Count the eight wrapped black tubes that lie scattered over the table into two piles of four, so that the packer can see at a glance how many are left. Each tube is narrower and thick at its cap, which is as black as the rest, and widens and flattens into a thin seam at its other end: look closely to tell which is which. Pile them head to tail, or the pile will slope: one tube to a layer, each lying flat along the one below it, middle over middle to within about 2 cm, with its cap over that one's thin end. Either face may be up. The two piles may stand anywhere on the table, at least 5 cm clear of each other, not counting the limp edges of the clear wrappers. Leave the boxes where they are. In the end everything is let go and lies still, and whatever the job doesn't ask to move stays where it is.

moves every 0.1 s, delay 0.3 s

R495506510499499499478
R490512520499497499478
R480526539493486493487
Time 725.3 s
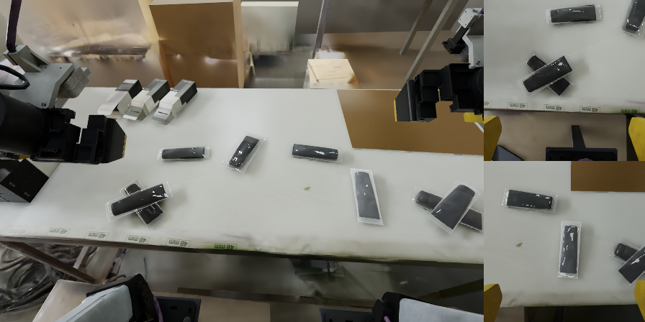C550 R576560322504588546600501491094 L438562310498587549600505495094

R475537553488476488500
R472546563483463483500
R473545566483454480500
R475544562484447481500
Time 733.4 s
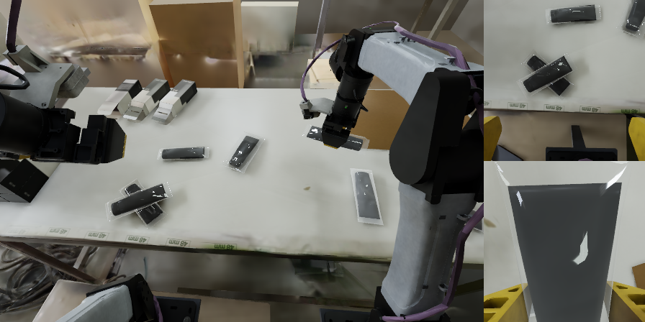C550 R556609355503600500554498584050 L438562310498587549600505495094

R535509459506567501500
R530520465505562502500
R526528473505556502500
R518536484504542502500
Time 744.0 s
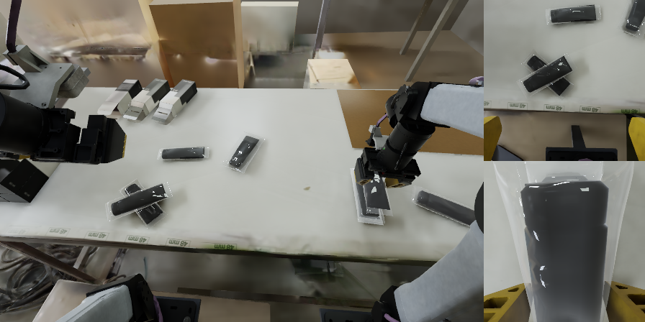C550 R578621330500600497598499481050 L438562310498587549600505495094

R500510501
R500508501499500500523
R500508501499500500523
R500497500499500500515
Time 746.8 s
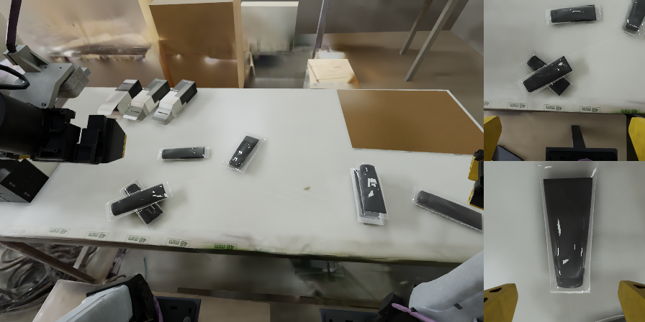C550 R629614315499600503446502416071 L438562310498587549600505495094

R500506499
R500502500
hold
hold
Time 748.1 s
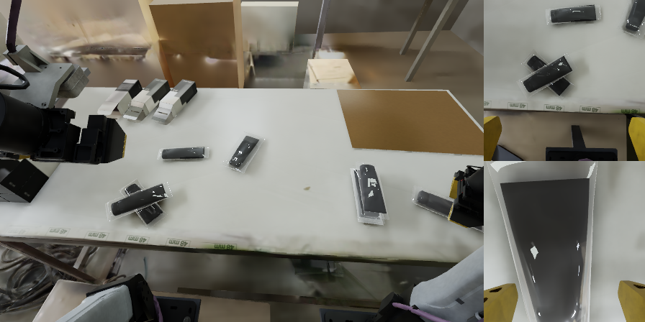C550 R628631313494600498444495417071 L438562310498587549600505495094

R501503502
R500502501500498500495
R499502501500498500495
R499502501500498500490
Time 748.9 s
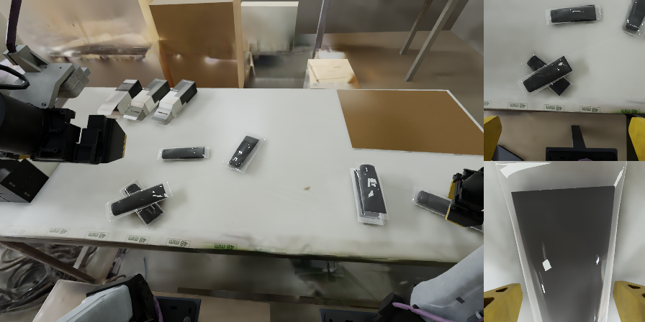C550 R630634314497600501444499417062 L438562310498587549600505495094

R499500501500499500490
R500500501500500500490
R500500501500500500495
R500488500500499500495
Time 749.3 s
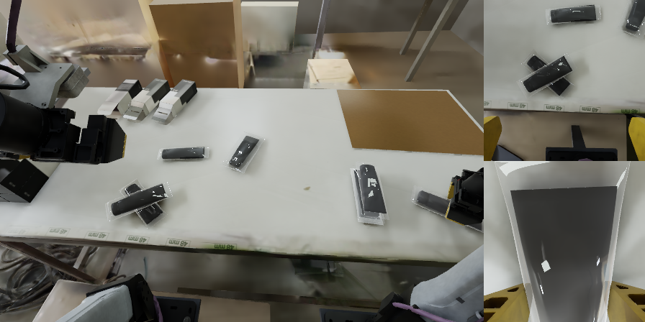C550 R629634314497600501445499417050 L438562310498587549600505495094

R500477501500499500495
R494456502500484500505
R490437505502470499500
R479433506503454498500
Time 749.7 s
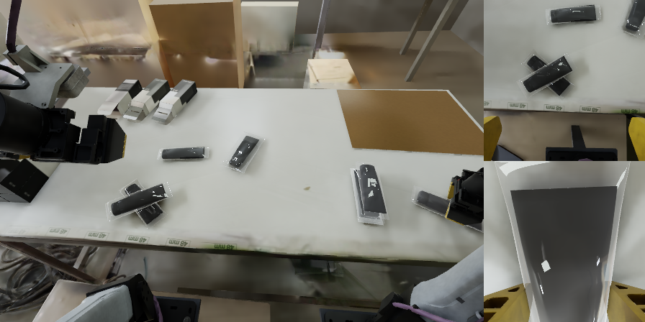C550 R629634314496600500445498417050 L438562310498587549600505495094

R466436507504443498500
R454452508503436498500
R448467508503433498500
R446480508503432498500
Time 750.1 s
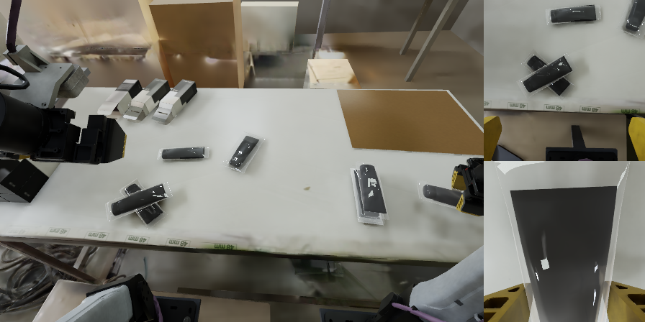C550 R627622316497600500470499405050 L438562310498587549600505495094

R446487507502432498500
R449488510503433497500
R450488512505433496500
R453489512506438495500
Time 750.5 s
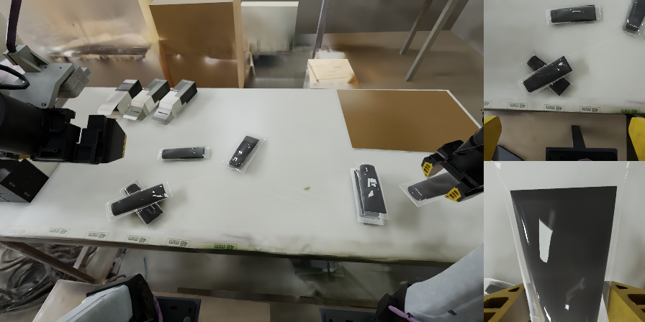C550 R610614322498600500535501407050 L438562310498587549600505495094

R456489513507443495500
R461493514507457496500
R463496514506468496500
R475500511506482497500
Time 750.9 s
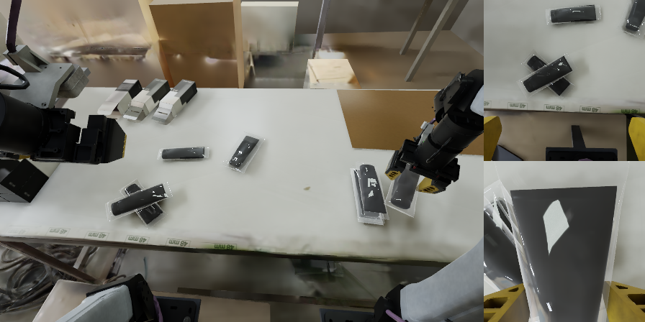C550 R592614326499600499586500448050 L438562310498587549600505495094

R486502508506491498500
R497498506506498498500
R502493506506500498500
R502490506506500498500
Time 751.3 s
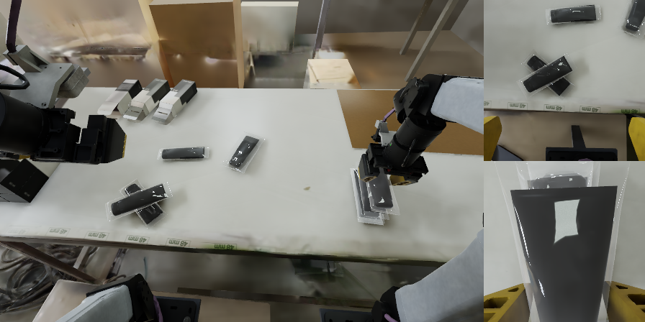C550 R578616329500600500598500480050 L438562310498587549600505495094

R502490505505501498500
R502490504505501498500
R502490504505501498500
R502491503504501499500
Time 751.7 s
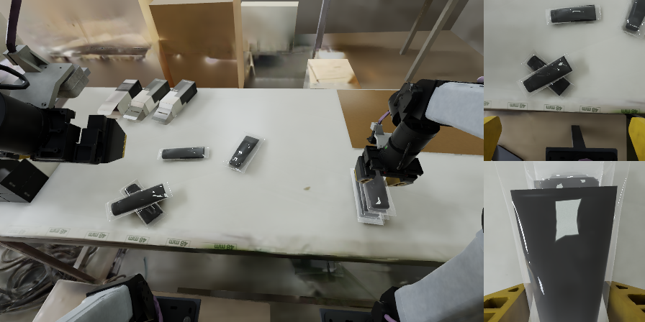C550 R577618329500600500598500482050 L438562310498587549600505495094

R501493502503501499500
R500497501
hold
hold
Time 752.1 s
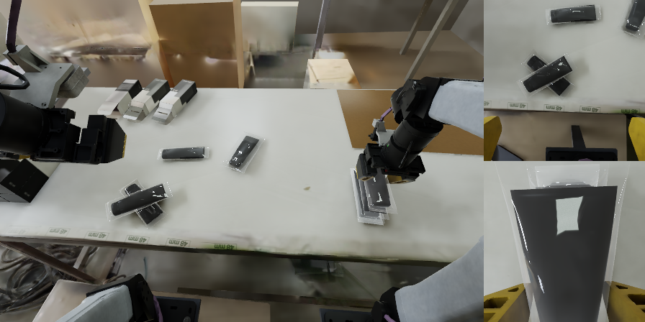C550 R578616330501600504598500482050 L438562310498587549600505495094

hold
R500504501 L496509506499502501478
R500507501 L491518512498503502478
R500510500 L483540522491517510487
R500512499 L476555531485531517500
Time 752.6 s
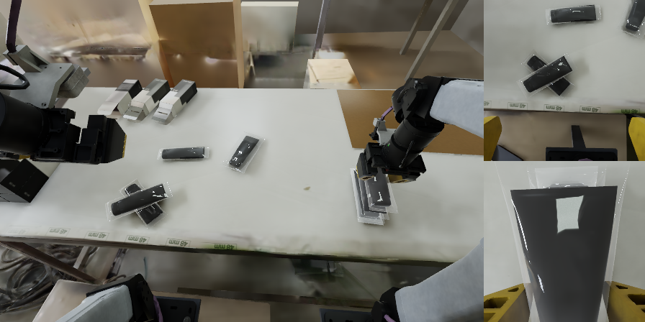C550 R578615330502600505598499482050 L438562310498587549600505495090

R500510500 L472567535480545522500
R500508500 L470573536478554525500
R500507501499500500523 L473577530477559523500
R500507499499500501523 L477573523479561520500
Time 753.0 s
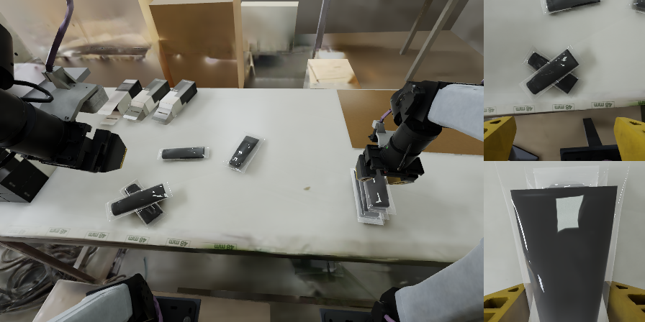C550 R578617330502600505598499481050 L435574315499592539597510477072

R499494499499500501515 L483565515484551514500
R499482498 L488559510488540510500
R498455497501499501500 L492543505494525506500
R499431498505498500500 L495532504497515504500
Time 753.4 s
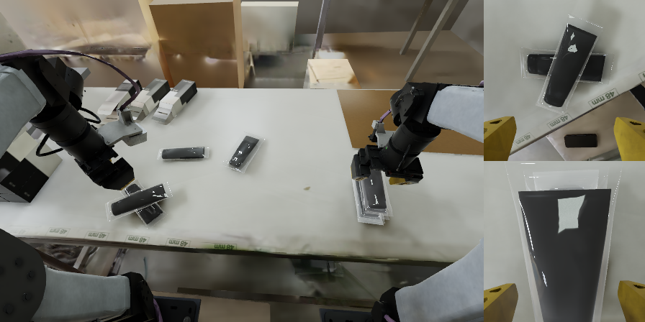C550 R578617331502600506598499481071 L427600324496599514569513429072

R497414493514496499500 L497518502499508503500
R496410485519494499500 L499511500499505501500
R494416478521492499500 L500506498498503501500
R493420479522491500500 L501506496497502500500
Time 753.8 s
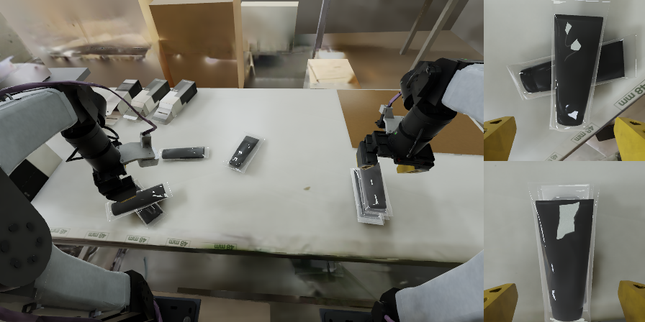C550 R578603332504599513598499481072 L424613326493599509549512413072

R492434484517491500500 L502506494496502500500
R492445487513492501500 L502506493496502499500
R493465492506493501500 L502506493496501499500
R494480495501495502500 L502504494497501499500
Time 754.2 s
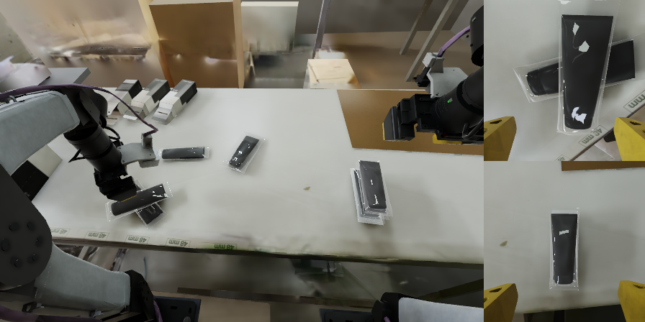C550 R578573326507592539599499485072 L423614327492599512547514413072

R495493497498496502500 L501502496
R496498500498497502500 L501501496
R497502503498497502500 L501500497
R498502505499497502500 L501500498
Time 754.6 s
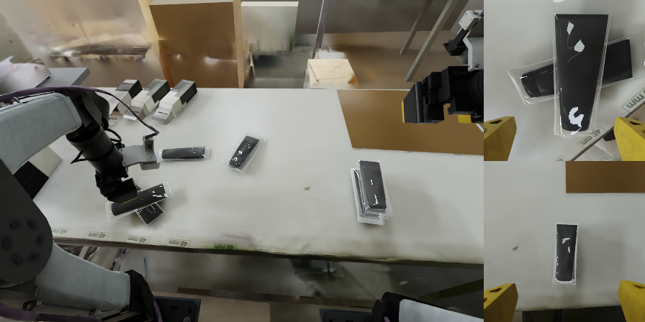C550 R577560322507588548599499488072 L424615326492599510545512412072

R498501506499497502500
R498501506500497502500
R499501505
R499500503
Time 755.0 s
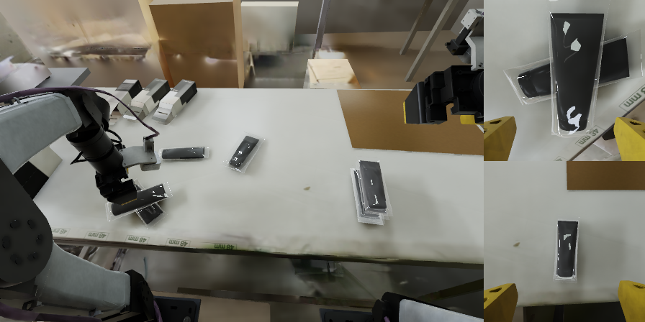C550 R576560321506588547599499489072 L424615326493599509545511411072

R500500502
R500500502
hold
hold
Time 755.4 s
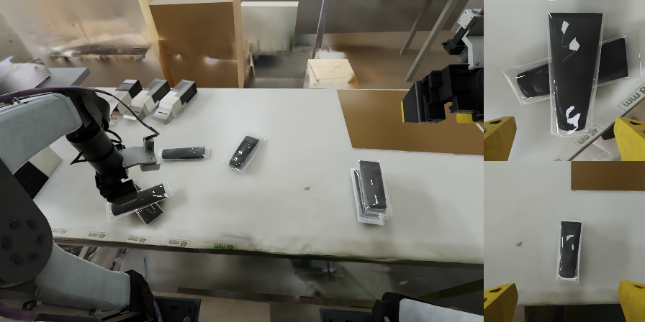C550 R576560322504589546600501491072 L424615325493599508545511411072

hold
hold
hold
hold
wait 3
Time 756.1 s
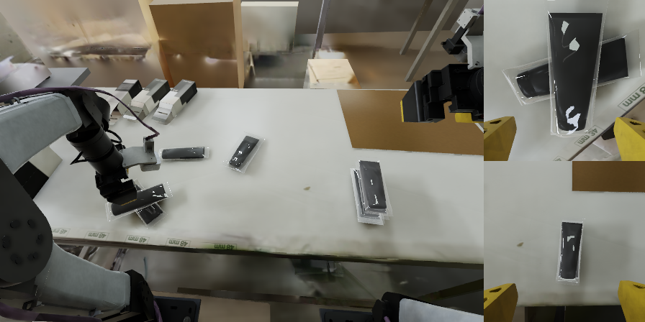C550 R576560322503588547600501492072 L424615325493599508545511411072

L501512499
L502524497
L502538497500501500500
L501543501
L500536507503501501500
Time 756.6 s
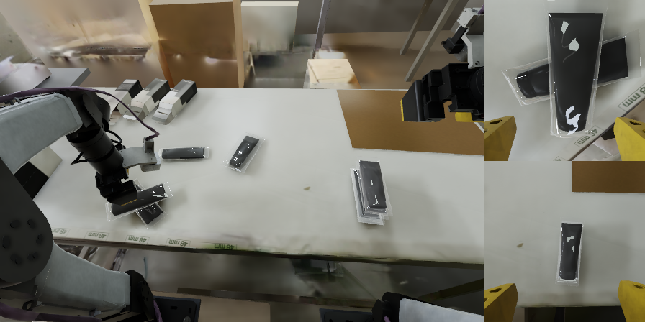C550 R576560323503588547600501492072 L424617325493599508545510411072

L498527510505501502500
L498515511506501502500
L497509510505501502500
L498505508504501501500
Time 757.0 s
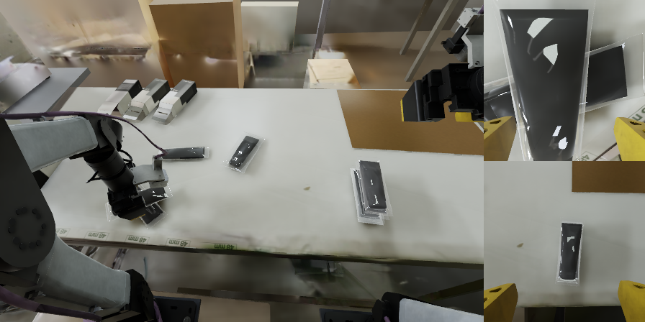C550 R576560323503588547600501492072 L425629322494600503545506411072

L499504505
L499503503502501501495
L500503501501501500495
L500503501501500500490
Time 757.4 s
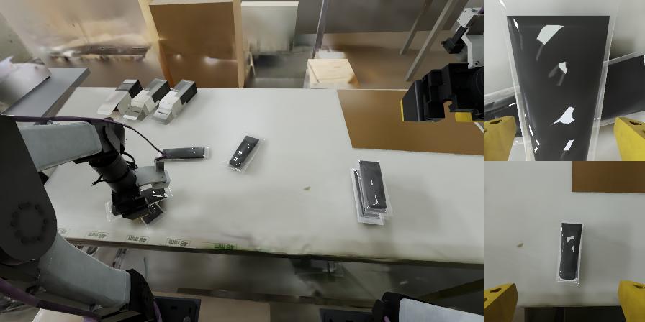C550 R576560323503588547600501492072 L425632324493600507544509411072

L500503500501500500490
L500502500500500500490
L500501501500500500490
L500500501501500500490
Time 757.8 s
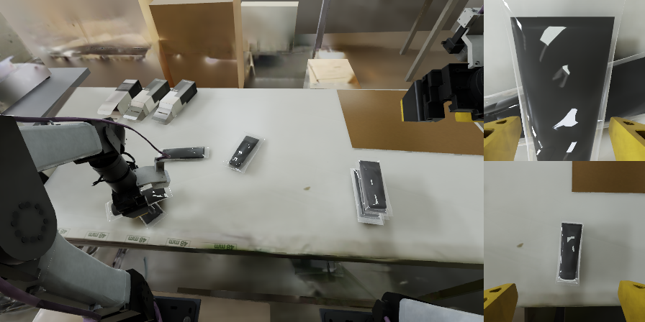C550 R576560323503588547600501492072 L425632324493599508544510411062

L500500501501500500490
L500499500500500500490
L500499500500500500495
L500490500500497500495
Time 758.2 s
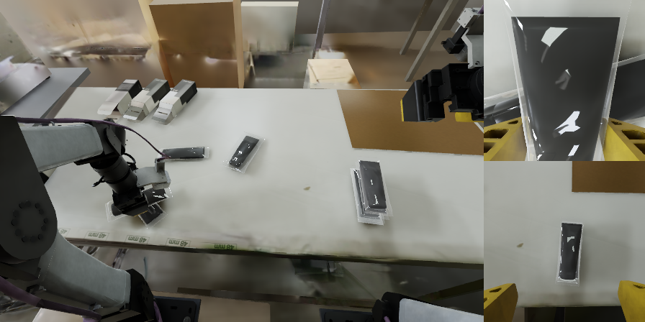C550 R576560323503588547600501492072 L425633324493599508544510411050

L500481500500494500495
L500479500501476499505
L500479502503458498500
L500481501505442498500
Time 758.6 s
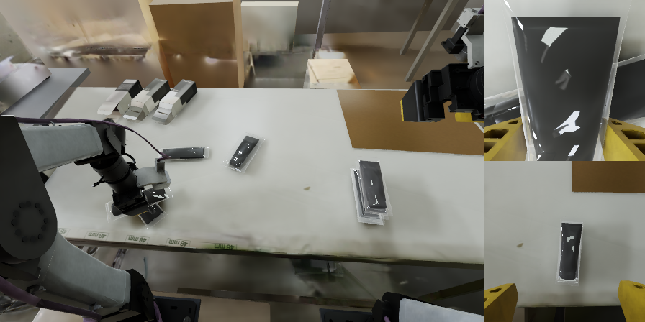C550 R576560323503588547600501492072 L425633324493599508545510411050

L500482501505433497500
L499481502506429498500
L499480504506426498500
L498481505507425498500
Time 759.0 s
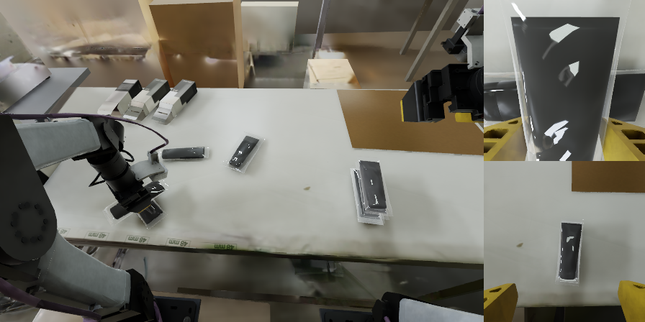C550 R576560323503588547600501491072 L425630324492600505573509432050

L497481505507425498500
L497485505507429498500
L497488506506433498500
L497491505506442499500
